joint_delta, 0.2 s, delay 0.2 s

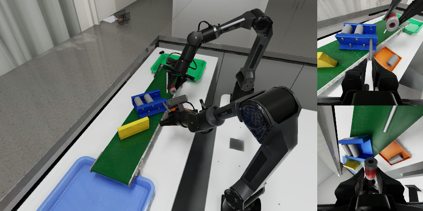R joints 17 88 -59 37 47 49, 310 -93 159, 22 55 -81, -74 -44 -51, 30. L joints -41 90 -32 16 -23 -12, 280 24 108, 57 -61 -56, -73 -68 0, 9. Camera 152 588 683, 23 -70 -67, -95 -31 0

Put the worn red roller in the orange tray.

R619439588316382904470 L500500500500500500491
